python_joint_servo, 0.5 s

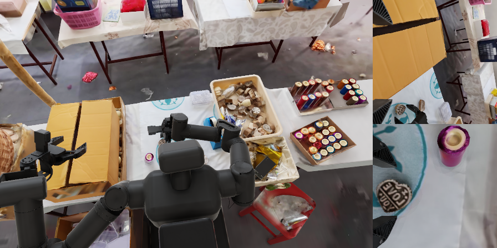R joints 122 -167 -103 -97 2 66 62, 401 99 32, -5 30 -95, 99 16 0, 79. L joints 63 49 118 -137 82 75 -41, 270 439 424, 75 -29 -59, -38 -93 -2, 108. Camera -193 -15 1288, 49 -3 -87, -10 -99 -2
right.servo_j([2.131, -2.912, -1.792, -1.692, 0.032, 1.152, 1.074])
right.gripper.move(0.079)
left.servo_j([1.100, 0.850, 2.065, -2.384, 1.433, 1.313, -0.724])
left.gripper.move(0.108)

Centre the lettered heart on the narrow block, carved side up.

right.servo_j([2.154, -2.928, -1.784, -1.647, 0.038, 1.112, 1.053])
right.gripper.move(0.030)
